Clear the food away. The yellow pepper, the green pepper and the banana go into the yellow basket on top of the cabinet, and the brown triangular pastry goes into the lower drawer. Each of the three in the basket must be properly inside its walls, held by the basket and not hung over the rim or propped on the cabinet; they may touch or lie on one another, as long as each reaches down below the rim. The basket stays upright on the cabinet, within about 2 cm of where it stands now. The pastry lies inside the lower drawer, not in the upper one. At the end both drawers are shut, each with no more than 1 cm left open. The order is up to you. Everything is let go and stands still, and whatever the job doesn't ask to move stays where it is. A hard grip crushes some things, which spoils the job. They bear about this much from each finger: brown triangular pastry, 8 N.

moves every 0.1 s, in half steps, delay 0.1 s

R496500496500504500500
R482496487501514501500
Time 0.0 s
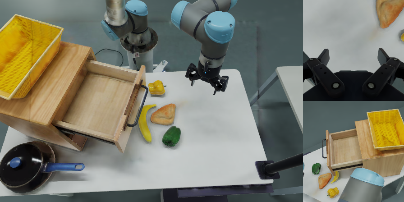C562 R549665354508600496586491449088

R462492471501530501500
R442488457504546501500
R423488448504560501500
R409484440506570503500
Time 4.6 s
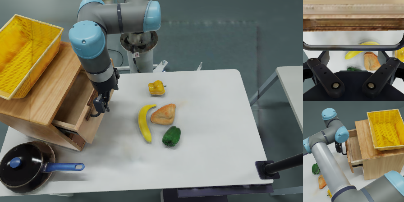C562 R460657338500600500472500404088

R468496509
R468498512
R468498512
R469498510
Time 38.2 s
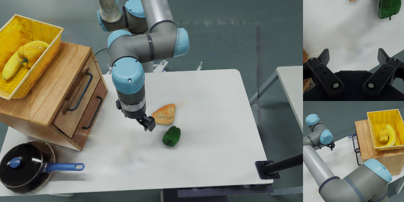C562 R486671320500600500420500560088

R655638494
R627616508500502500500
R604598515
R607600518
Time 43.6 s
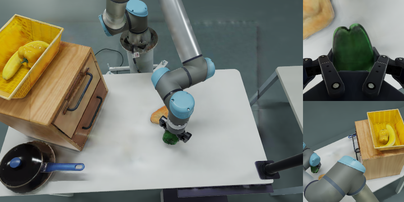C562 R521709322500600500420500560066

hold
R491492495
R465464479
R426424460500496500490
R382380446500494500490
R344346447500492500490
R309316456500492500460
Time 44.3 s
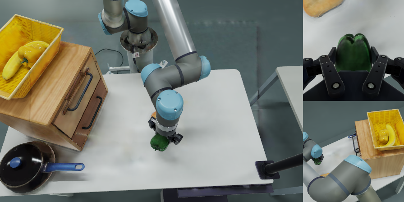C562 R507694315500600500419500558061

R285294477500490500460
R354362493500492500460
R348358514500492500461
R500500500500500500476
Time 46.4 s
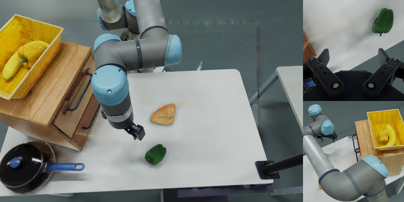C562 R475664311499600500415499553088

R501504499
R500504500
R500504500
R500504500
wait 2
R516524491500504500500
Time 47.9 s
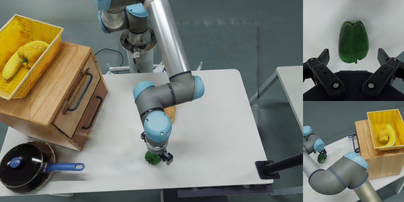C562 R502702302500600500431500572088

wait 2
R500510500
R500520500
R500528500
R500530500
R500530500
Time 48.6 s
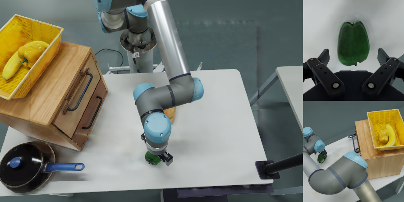C562 R502706302500600500431500572088

R500530500500502500500
R500528500
R500528500
R500518500
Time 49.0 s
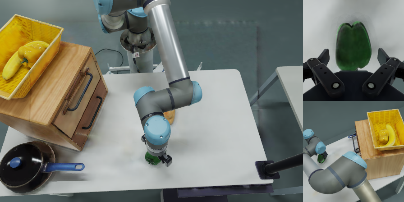C562 R502711301500600500432500573088

R500518500
R500518500
R500518500
R500516500
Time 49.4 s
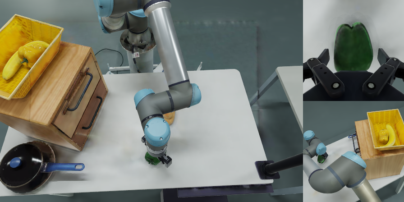C562 R502714301500600500432500573088

R500516500
R500512500500502500460
R500506500500502500460
R500500500500502500460
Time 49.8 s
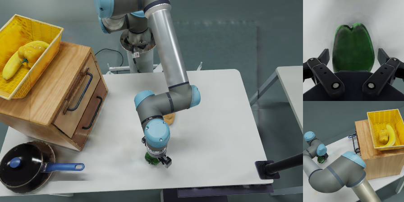C562 R502716301500600500432500573080

R500500500500500500460
R500498503501500501460
R500498503501500501460
R499498501500500500460
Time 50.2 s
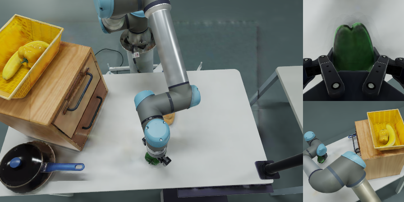C562 R502716302500600500432500574067

R500498500500500500460
hold
hold
hold
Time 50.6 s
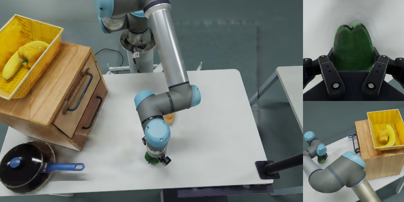C562 R502716302500600500432499574067

hold
R501490499
R501480499
R500472500
R500468500
R500470500
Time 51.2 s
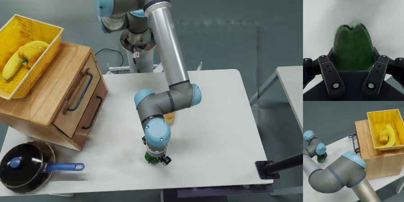C562 R502713302500600501432499574066

R501470499
R501478499
R500488500
R500496500
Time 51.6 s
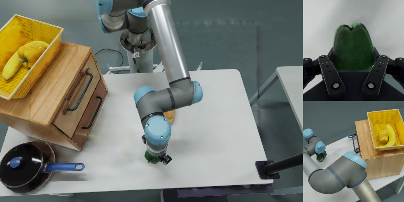C562 R502709302500600501432499574066

R500496500
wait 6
R491490498
R468462490500496500490
R432420480499492499490
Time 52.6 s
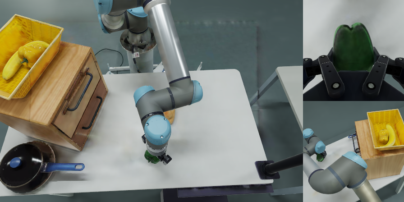C562 R501708302500600501432499573066

R394376475499488499490
R362340481500486500490
R337310497500484500490
R318290517500482500490
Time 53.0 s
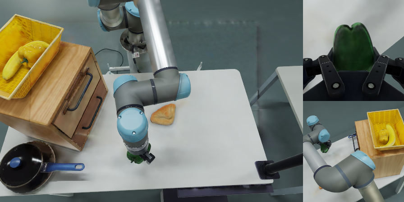C562 R478681298500600501426499567066

R308280543499482499490
R310276569500480500490
R318284592500480500490
R338298610500482500490
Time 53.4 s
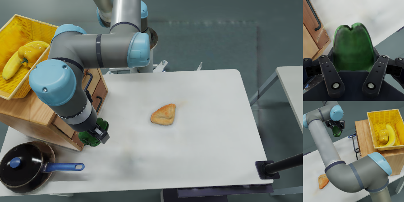C562 R448646307500600501419500559066

R359324618499484499490
R389354613499488499490
R420392592500490500490
R452432559500494500490
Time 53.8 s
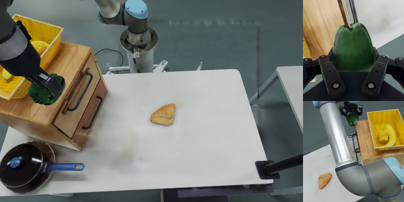C562 R422613329500600500414500550066

R479470527
R492492506
hold
hold
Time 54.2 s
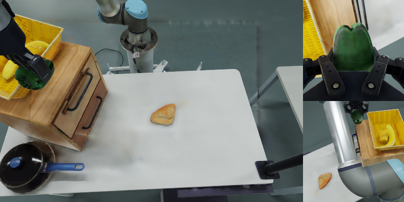C562 R420609332500600500413500549066

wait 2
R479500505
R426502520500496500490
R362502543500492500490
R322506561500488500490
R328504569500488500490
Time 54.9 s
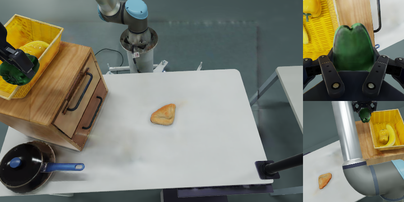C562 R404609337500600500411500546066

R378506552500492500490
R442504526
R485504505
hold
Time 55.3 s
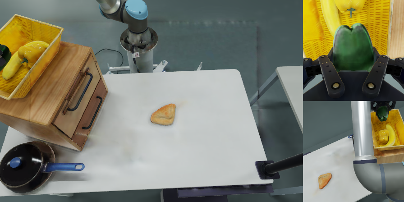C562 R385609346500600500409500542066

hold
R500504500
R500504500
hold
hold
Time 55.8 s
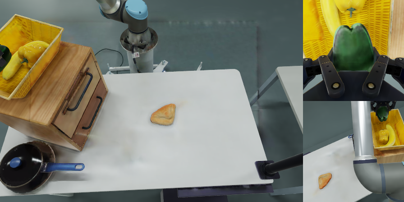C562 R384610346500600500409500542066

hold
R500510500
R500522500
R500530500
R501530501
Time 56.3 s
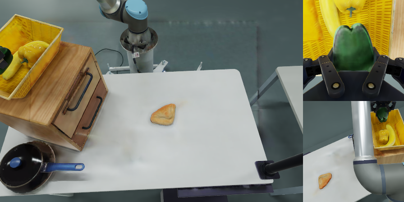C562 R384612345500600500409500542066

R501530501
R501530501
R500528500
R501528501
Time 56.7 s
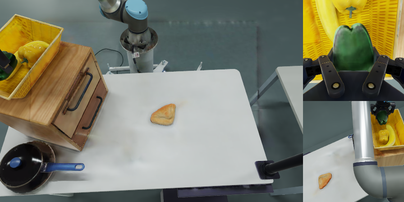C562 R384618345500600500409500542066

R501530501
R501530501
R500530500
R501530501
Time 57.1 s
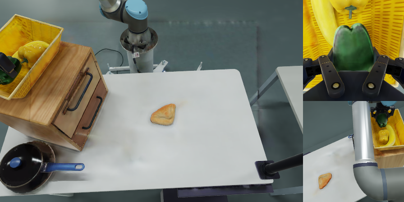C562 R384624345500600500409500542066

R501530501
R501530501
R501524501
R501520501
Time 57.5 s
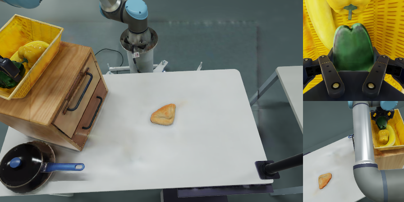C562 R384629346500600500409500542066

R501510501
R501504499
R501500499500500500514
R503500500500500500514
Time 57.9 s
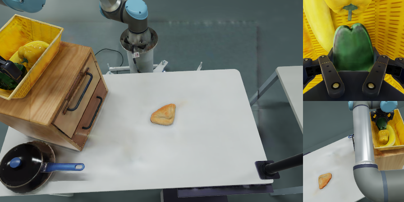C562 R384631346500600500409500542066

R501500501500500500514
R501500501500500500511
R500488500
R500478500
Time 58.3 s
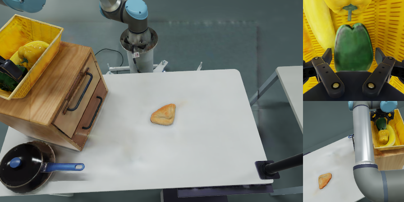C562 R384631346500600500409500542080

R500470500
R500474500
R500474497
R500474497
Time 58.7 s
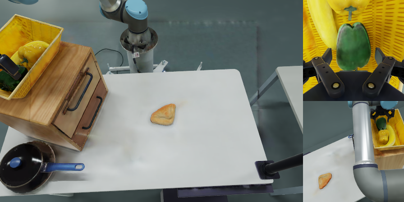C562 R385626346500600500409500542080

R500474497
R500474500
R500474500503500500508
R500476500503500500508
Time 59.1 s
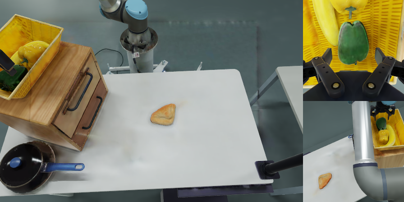C562 R385620346500600500409500542080

R499486499500500500508
R499496499
hold
hold
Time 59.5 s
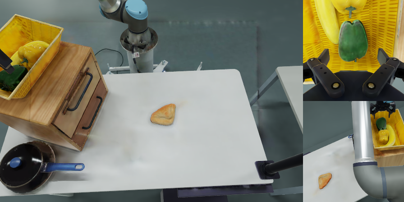C562 R385618345500600500409500542088

hold
R521498495
R577496477503498503500
R656496457504498504500
R725496449507498507500
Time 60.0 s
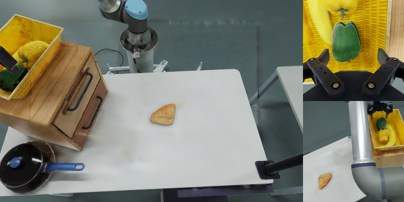C562 R392618343500600501409499542088

R768496461506498508500
R785498484506498511500
R777500508503496511500
R742502526501496511500
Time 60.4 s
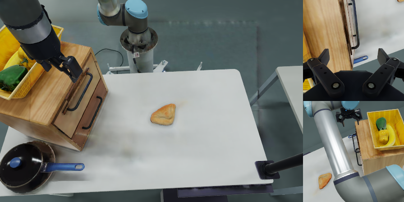C562 R439617337494600505409493541088

R690504533499496510500
R621504527499498507500
R553502513
R511502502
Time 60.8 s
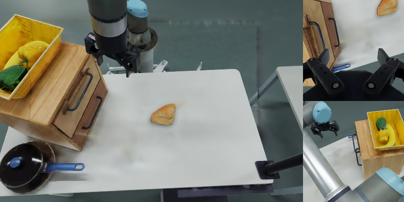C562 R471618342489599504409488539088

R500500500
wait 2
R495520493500500503500
R480572477503500511500
R458646460508498524500
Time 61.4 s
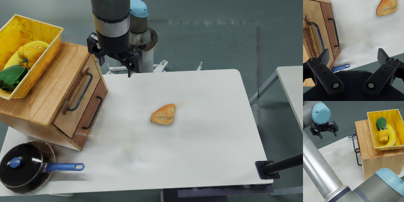C562 R471619342487599504409487539088

R435714456513494533500
R416754471516492539500
R405768495517490542500
R399758523517488542500
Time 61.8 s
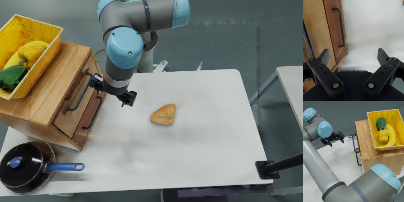C562 R457663335464593512413463533088

R405724544515488537500
R422672551514490529500
R448608540510494519500
R476550521505496510500
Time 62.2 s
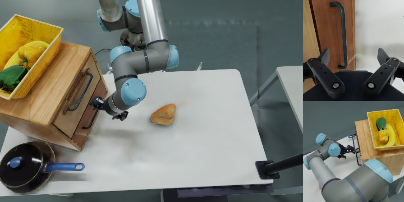C562 R444694342447584515420445524088

R493514507
hold
hold
hold
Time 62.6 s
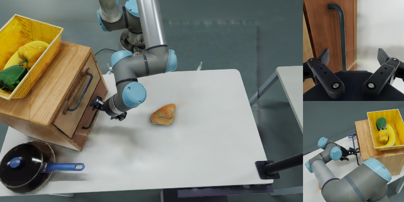C562 R442698344445582516421443523088

hold
R496510502
R490520502
R485528502
R483530504
R488528505
R492526503
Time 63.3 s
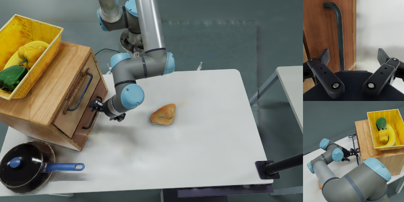C562 R440702344445582516421443523088

R496526502
R497526500
R499518501
R499508501
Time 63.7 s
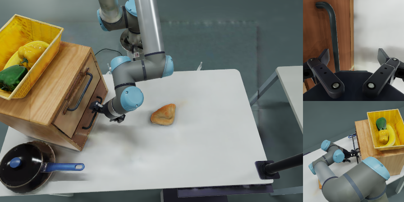C562 R439706345445582516421443523088

R510502498
R519502493
R531502490
R531504490
